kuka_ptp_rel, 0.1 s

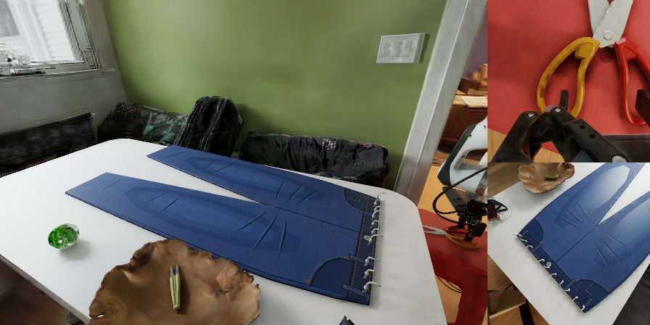R joints -45 82 -17 -79 45 154 60, 270 -557 -219, 0 0 -100, 50 -87 0, 70. Camera 240 560 452, 71 -56 -43, -62 -78 -3

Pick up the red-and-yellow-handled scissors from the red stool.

PTP_REL {A1 -0.13, A2 0.55, A3 0.02, A4 0.66, A5 -0.16, A6 -0.06, A7 0.21}
GRIP(70.2)
